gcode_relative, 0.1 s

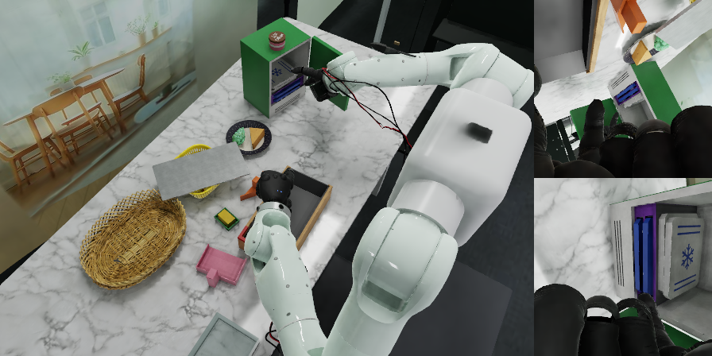R 485 -329 163, 94 20 -28, 10 62 78, 89, tips -38 -86 202, -26 -202 194, -9 -130 105, 7 -131 92, 23 -123 99. L 340 5 123, 14 -41 -90, 60 -69 41, 58, tips -43 109 208, -43 184 193, -21 130 100, -12 126 86, 11 123 92. Camera 24 545 1079, 32 -48 -82, -83 -55 0

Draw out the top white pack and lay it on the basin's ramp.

T1 G91 G1 X1.6 Y0.6 Z-5.8 A3.3 B0.5 C-2.1 S91.2
T2 G91 G1 X0.0 Y0.0 Z0.0 A0.0 B0.0 C0.0 S58.9
